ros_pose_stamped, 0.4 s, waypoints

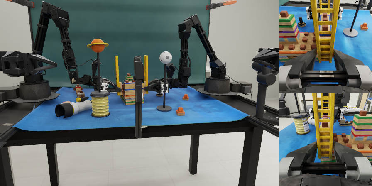R -26 -65 83, -11 99 -1, 99 11 -1, 31. L -40 72 82, 8 -97 -23, -100 -9 2, 31. Camera -979 107 274, 96 -14 -22, -15 -99 0
right_pose: {position: {x: -0.0264, y: -0.0651, z: 0.0832}, orientation: {x: -0.476, y: -0.528, z: -0.468, w: 0.525}}
right_gripper: {position: 0.0306}
left_pose: {position: {x: -0.0403, y: 0.0717, z: 0.0818}, orientation: {x: 0.582, y: -0.525, z: 0.452, w: 0.426}}
left_gripper: {position: 0.0309}

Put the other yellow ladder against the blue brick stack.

right_pose: {position: {x: -0.0263, y: -0.0652, z: 0.0834}, orientation: {x: -0.476, y: -0.528, z: -0.468, w: 0.525}}
right_gripper: {position: 0.0199}
left_pose: {position: {x: -0.0402, y: 0.0689, z: 0.0798}, orientation: {x: 0.581, y: -0.528, z: 0.453, w: 0.422}}
left_gripper: {position: 0.0201}
